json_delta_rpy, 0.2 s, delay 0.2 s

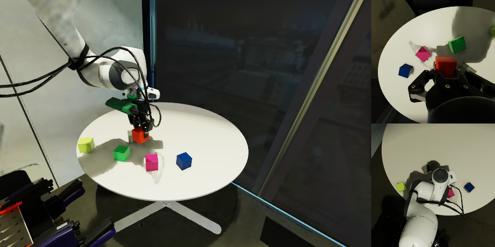R 561 65 133, 1 -3 -100, -8 100 -3, 46. Camera 212 -416 509, 72 51 -47, 61 -78 9

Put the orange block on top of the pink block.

{"arm": {"position": {"x": 2.6, "y": -17.0, "z": -4.7}, "rotation": {"roll": 0.1, "pitch": -0.1, "yaw": 0.3}, "grip": 0.08}}
